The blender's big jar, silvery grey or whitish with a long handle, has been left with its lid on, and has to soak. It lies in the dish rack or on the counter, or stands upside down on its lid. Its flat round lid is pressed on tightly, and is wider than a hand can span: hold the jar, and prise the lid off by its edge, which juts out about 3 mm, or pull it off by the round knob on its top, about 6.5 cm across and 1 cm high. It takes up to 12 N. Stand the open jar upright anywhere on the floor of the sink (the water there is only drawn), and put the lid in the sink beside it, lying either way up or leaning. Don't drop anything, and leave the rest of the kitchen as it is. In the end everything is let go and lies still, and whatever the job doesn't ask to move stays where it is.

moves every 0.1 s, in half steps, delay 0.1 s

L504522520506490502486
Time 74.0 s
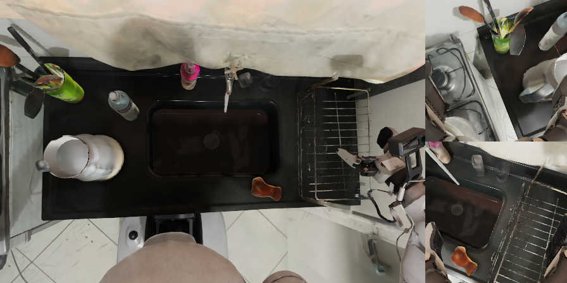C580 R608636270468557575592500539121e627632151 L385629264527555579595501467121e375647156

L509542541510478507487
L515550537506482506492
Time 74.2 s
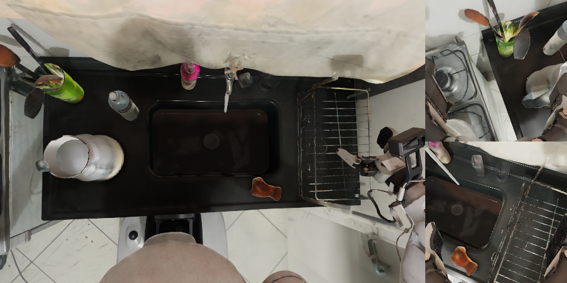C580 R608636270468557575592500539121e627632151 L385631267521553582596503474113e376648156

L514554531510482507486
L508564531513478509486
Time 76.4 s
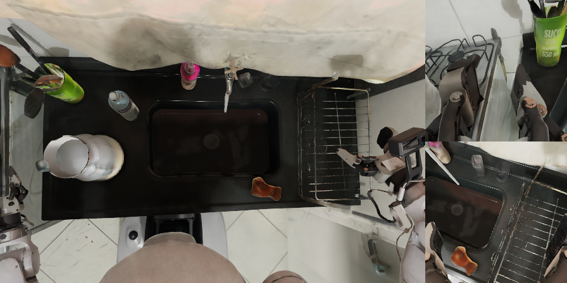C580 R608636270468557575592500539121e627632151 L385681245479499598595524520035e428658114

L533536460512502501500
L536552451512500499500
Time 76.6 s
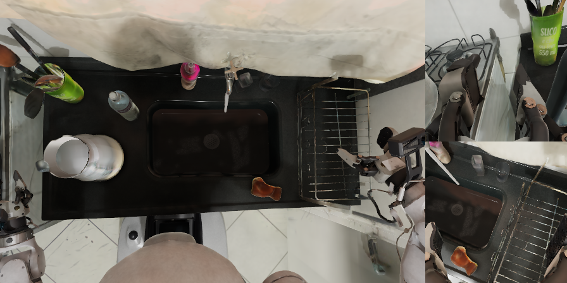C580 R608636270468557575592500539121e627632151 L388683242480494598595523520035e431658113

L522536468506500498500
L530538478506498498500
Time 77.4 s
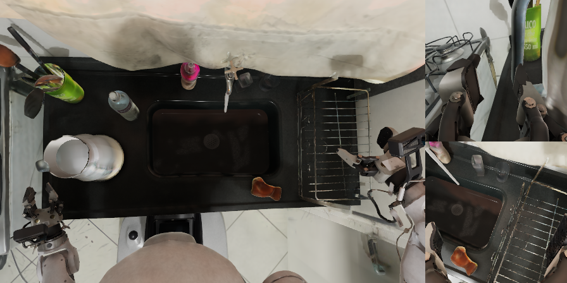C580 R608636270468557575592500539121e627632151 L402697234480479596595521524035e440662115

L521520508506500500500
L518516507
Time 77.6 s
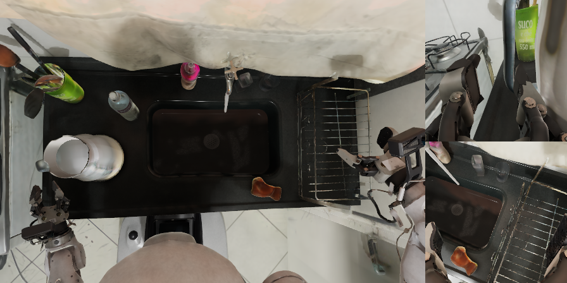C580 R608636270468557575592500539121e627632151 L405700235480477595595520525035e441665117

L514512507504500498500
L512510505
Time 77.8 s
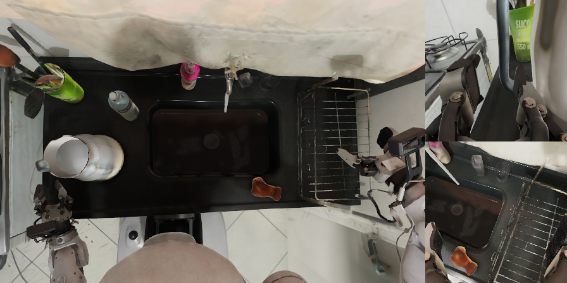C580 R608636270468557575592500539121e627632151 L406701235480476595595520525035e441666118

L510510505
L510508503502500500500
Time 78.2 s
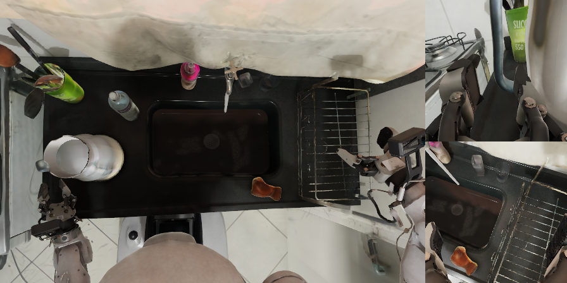C580 R608636270468557575592500539121e627632151 L407702236479474594595519526035e442667119

L508506505
L506504502
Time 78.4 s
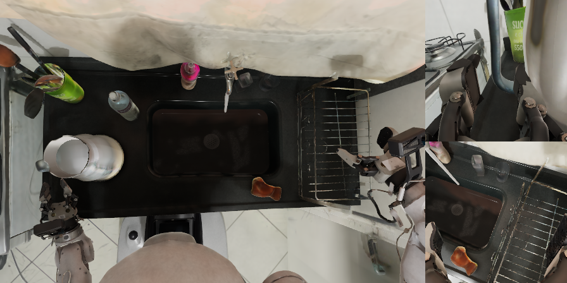C580 R608636270468557575592500539121e627632151 L408703236479473594595519526035e442668120

hold
hold
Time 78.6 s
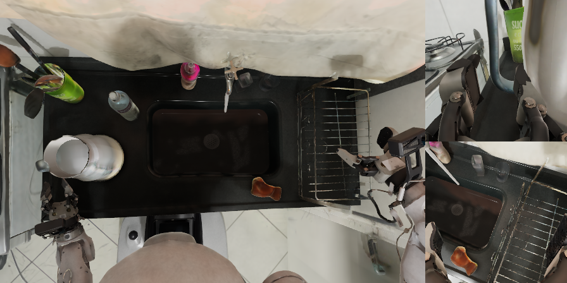C580 R608636270468557575592500539121e627632151 L408703237479473594595518526035e442669121

hold
L494496522500498500500
L487492545
L486484553
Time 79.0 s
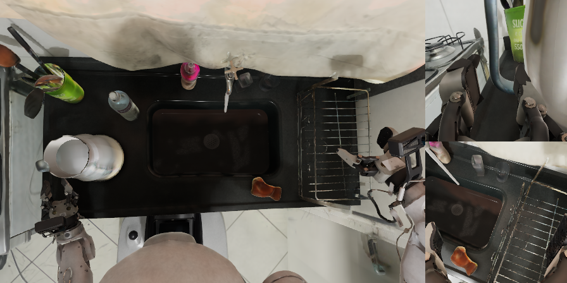C580 R608636270468557575592500539121e627632151 L408703239478474594595518527035e442670122

L488482549
L489486539502498500495
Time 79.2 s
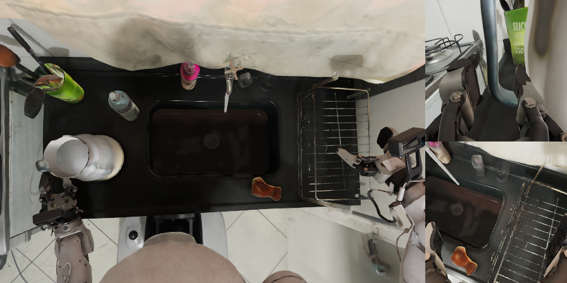C580 R608636270468557575592500539121e627632151 L407702244479474594595518527035e441672124

L490486531502498500495
L492490523502500500495
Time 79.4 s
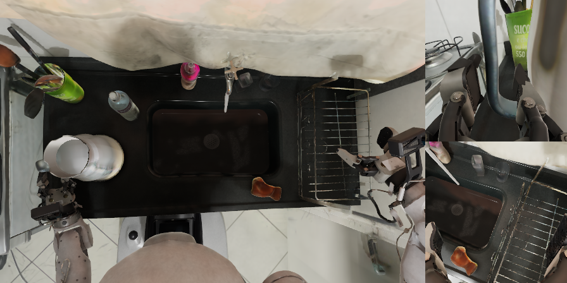C580 R608636270468557575592500539121e627632151 L406701248478473594594518527032e440674126

L495490520
L495496512500500500469
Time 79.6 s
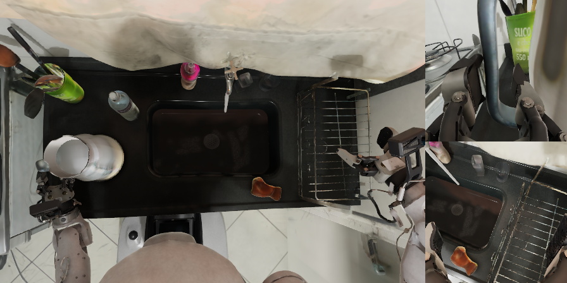C580 R608636270468557575592500539121e627632151 L405700250478473594594518527030e439675127

L498498504500500500470
L500500502500500500483
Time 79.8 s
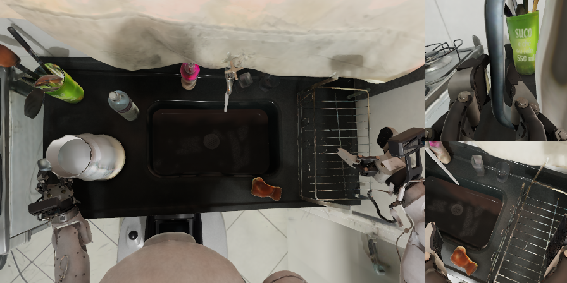C580 R608636270468557575592500539121e627632151 L405700251478472594594518528016e439675127

L498500500500500500485
L498498500500500500485
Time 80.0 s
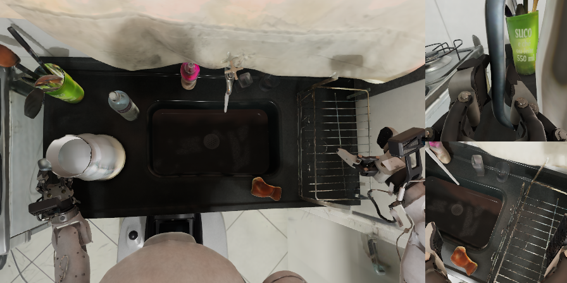C580 R608636270468557575592500539121e627632151 L405700251478473594594518528016e439675127

L500500502500500500485
L500494500503500492490
L498488500505500482490
L500476500508500479490
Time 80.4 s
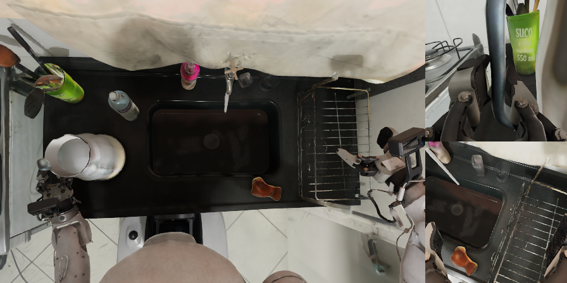C580 R608636270468557575592500539121e627632151 L404700251477473594595515528016e439675127

L502466500508500479490
L504454498507500482490
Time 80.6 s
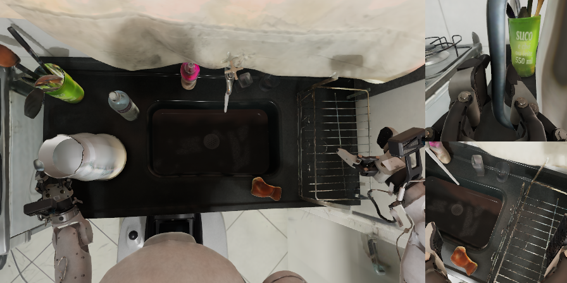C580 R608636270468557575592500539121e627632151 L404698251475474593596507528016e440674126

L506444494507500486490
L504458494507500492490
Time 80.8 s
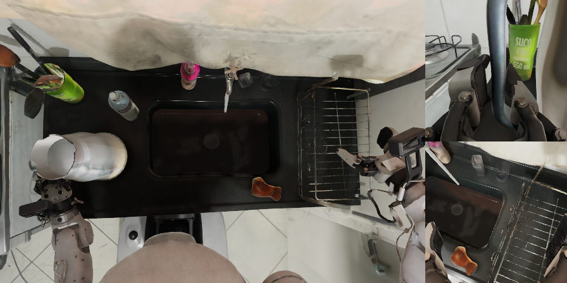C580 R608636270468557575592500539121e627632151 L404694251473474593596501528016e442673125

L502480498
L502494500
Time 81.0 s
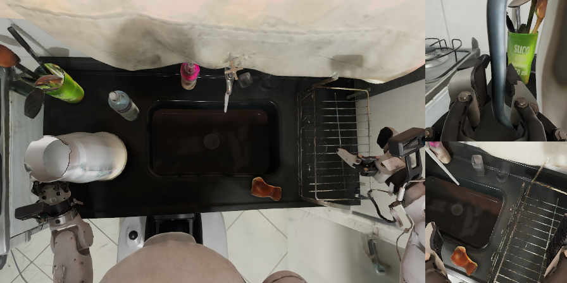C580 R608636270468557575592500539121e627632151 L405691250472473592596498528016e442672124

L502492500
L502492500
L500492500
L500494500
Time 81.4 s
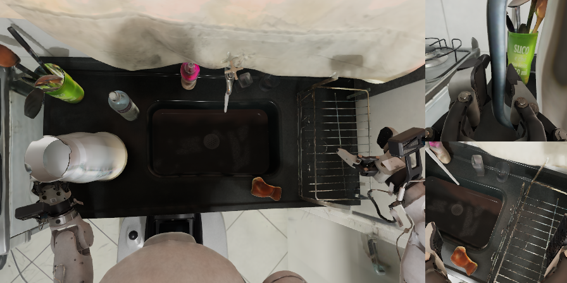C580 R608636270468557575592500539121e627632151 L405691250472473592596498528016e442672124

L500496500
hold
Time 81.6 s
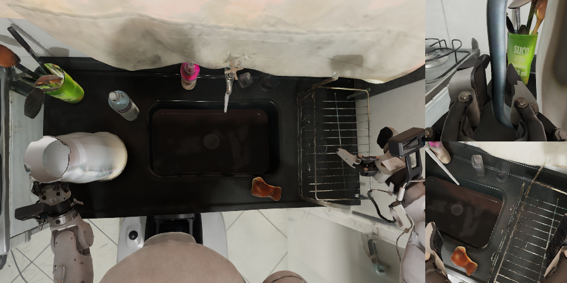C580 R608636270468557575592500539121e627632151 L405691250472473592596498528016e442672124

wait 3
L498492496493514491490
L497484490485526485490
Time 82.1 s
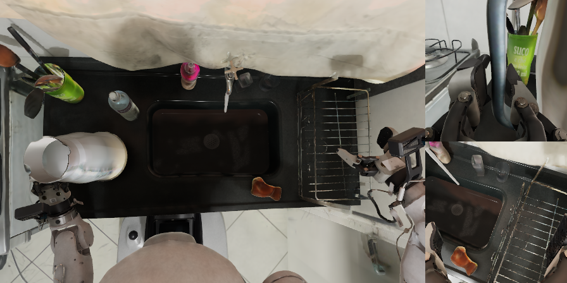C580 R608636270468557575592500539121e627632151 L405690250474474593596496526016e441671123

L493482487483528487490
L495488490483528485490
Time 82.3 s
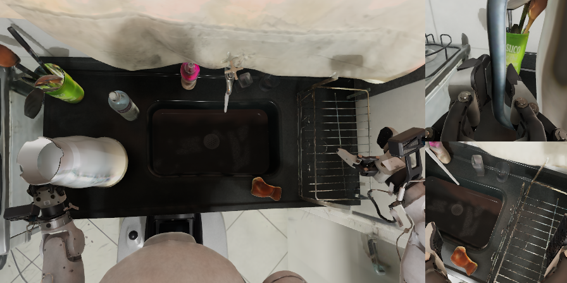C580 R608636270468557575592500539121e627632151 L405688249484482597598490514016e436667119

L500490494481530483490
L502490496481530483490
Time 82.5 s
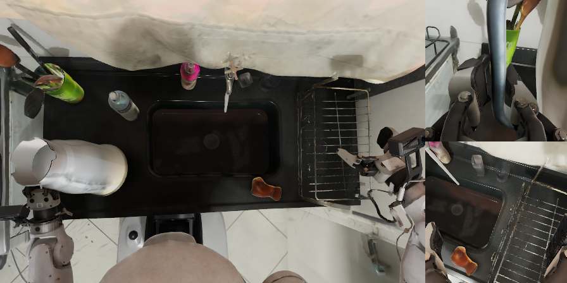C580 R608636270468557575592500539121e627632151 L405687249491487599599484507016e432664117

L508488499483528483490
L512490499483526483490
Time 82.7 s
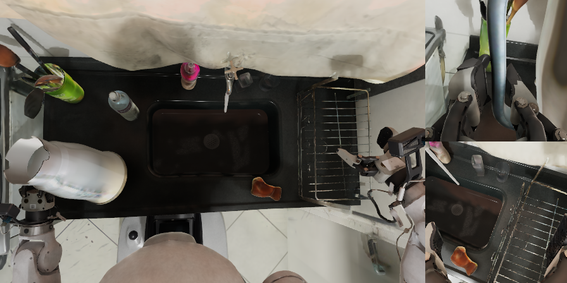C580 R608636270468557575592500539121e627632151 L406686249501493600597477497016e426660116

L520490501483528481490
L524490504481528481490
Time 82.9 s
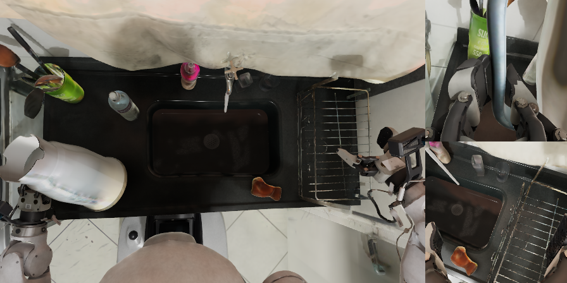C580 R608636270468557575592500539121e627632151 L408685249510498599595469490016e421657115

L530490504481526481490
L534488505481526481490
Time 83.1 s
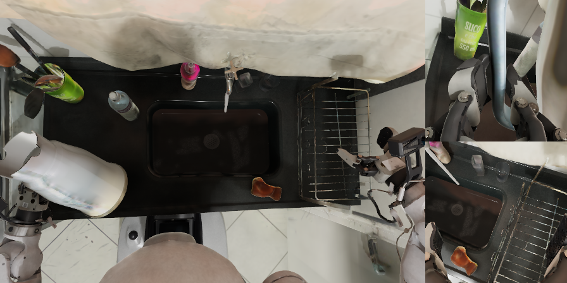C580 R608636270468557575592500539121e627632151 L410684249520504598590461483016e415654115

L542488505482526479490
L546488505482526479490
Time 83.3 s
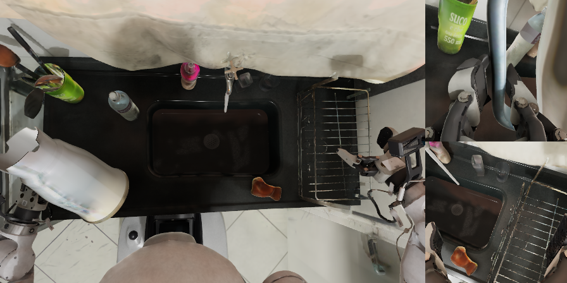C580 R608636270468557575592500539121e627632151 L414683250529508595585452478016e409652116

L554488504480524478490
L556488502480524478490
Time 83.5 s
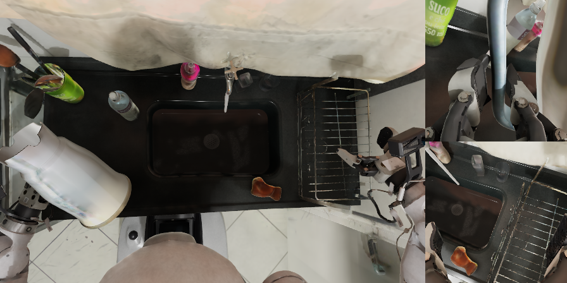C580 R608636270468557575592500539121e627632151 L419681251538511592578443475016e403649118

L562488501480524478490
L562490501478522478490
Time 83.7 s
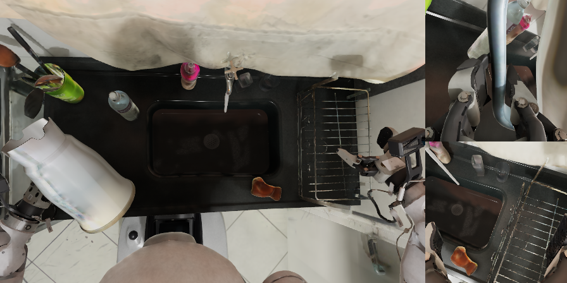C580 R608636270468557575592500539121e627632151 L425680251547514587571435473016e398646121

L567490495476522478490
L569490491478522478490
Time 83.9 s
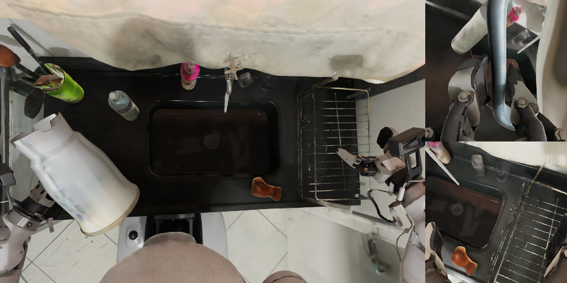C580 R608636270468557575592500539121e627632151 L432679251554517582562426474016e394645124

L569490489478522478490
L571492487476522478490
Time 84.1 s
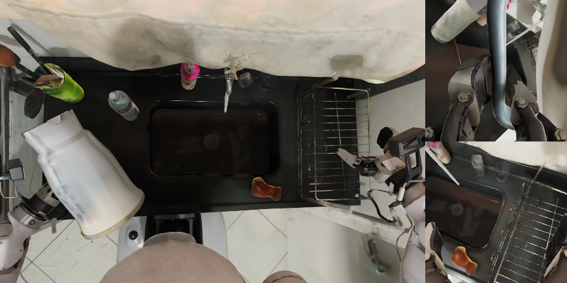C580 R608636270468557575592500539121e627632151 L439678250562519576554419476016e390643127

L571492483475522480490
L574492479475522480490
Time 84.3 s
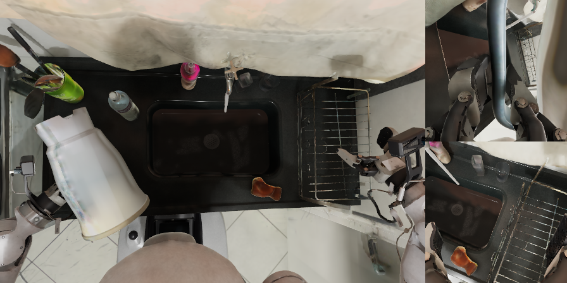C580 R608636270468557575592500539121e627632151 L446677249568520570546413481016e386642130

L572492477473522480490
L572494475473520480490
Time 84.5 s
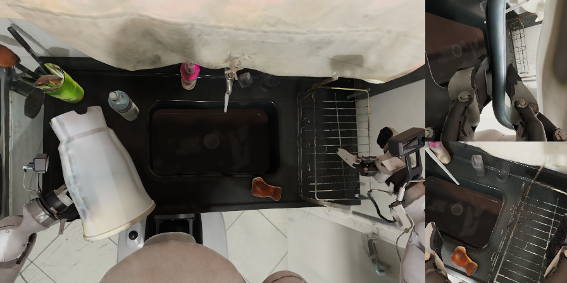C580 R608636270468557575592500539121e627632151 L453676247575521563537408487016e383642134

L572498473473520482490
L572500469471520482490
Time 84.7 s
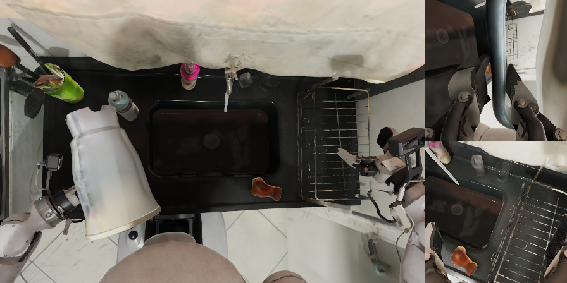C580 R608636270468557575592500539121e627632151 L460676245580522556530405494016e380642139

L570502471471518482490
L570506471471516482490
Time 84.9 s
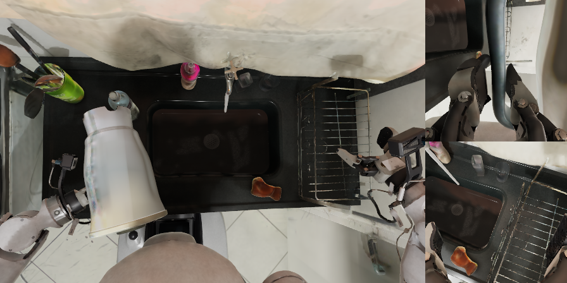C580 R608636270468557575592500539121e627632151 L467676242585522548523403503016e378642144

L544504481483510489490
L543506483483508491490
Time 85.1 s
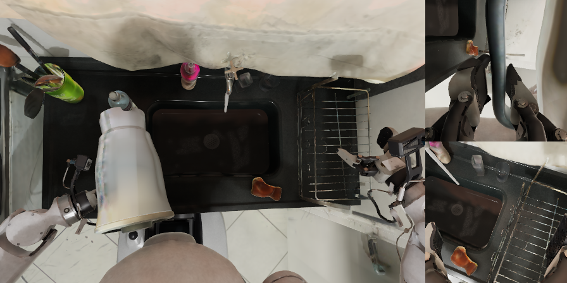C580 R608636270468557575592500539121e627632151 L473677239588521543518402512016e376642148

L557512482475510488490
L545508483483510491490
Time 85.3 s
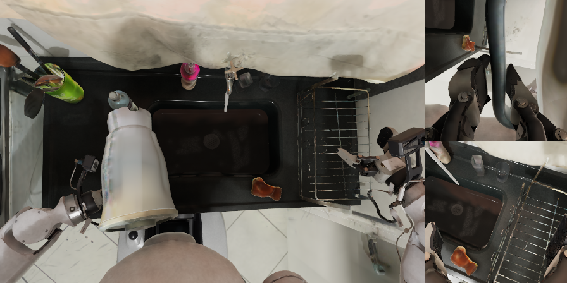C580 R608636270468557575592500539121e627632151 L480678237590521537514403522016e375645152

L545510491483506491490
L557520492473504490490
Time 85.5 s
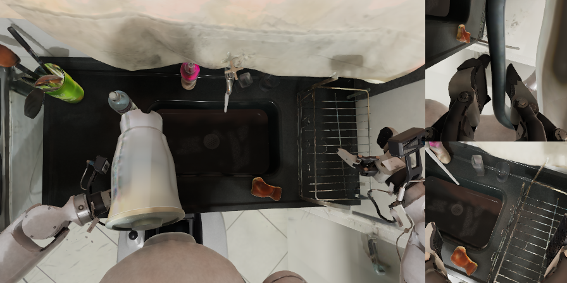C580 R608636270468557575592500539121e627632151 L483679236591521535512404526016e376647155

L547512493481504491490
L546510499481504491490
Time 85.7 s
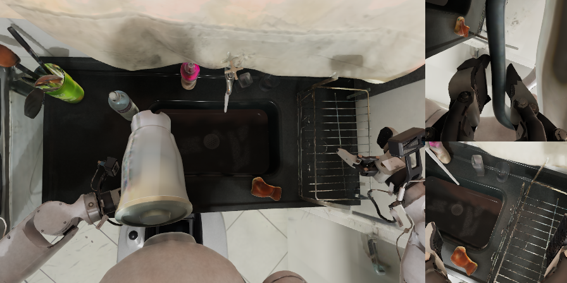C580 R608636270468557575592500539121e627632151 L488682235592522532510407535016e378653157

L556524500473504492490
L548518502479502492490
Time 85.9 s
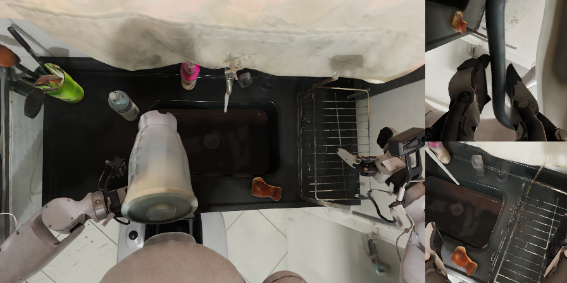C580 R608636270468557575592500539121e627632151 L493684235593523529508410543016e381658158

R475518506494498500493 L544514507482500495490
R453536513490498499493 L545524509478500496490
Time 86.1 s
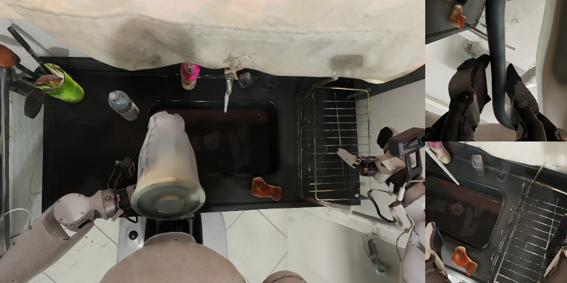C580 R608637270468558575592501539120e627632151 L498686235593523527507414550016e385665160

R439544515488494497495 L550524508476500494490
R437546513488494497492 L549524512476500494490
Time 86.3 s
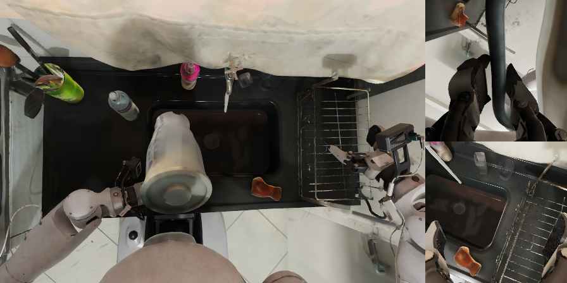C580 R603640272468561573592502539115e628631153 L502689236593525525506419558016e389670161

R437544511486494499493 L547528516476500496490
R437544509486494499500 L545530517476500496490
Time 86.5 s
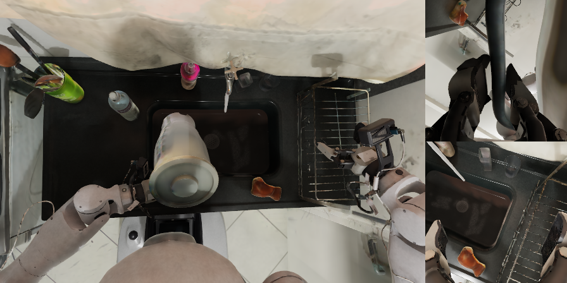C580 R597645273467564570591503540110e629630156 L507693237594526523505424565016e394675163

R435544511486494497493 L545530517476500496490
R433544509486494497493 L543532519476500496490
